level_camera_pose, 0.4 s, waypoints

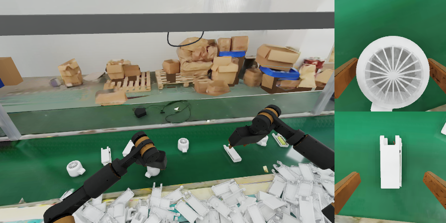R 343 565 570, -9 93 35, 98 1 21, 71. L -70 618 491, 9 94 34, 97 0 -25, 72. Base. Camera 654, 0 54 84, 100 1 0
R586641393491593535598501521071 L483655373509594534597500475072 B500500500

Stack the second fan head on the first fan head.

R586640392491593535598501521072
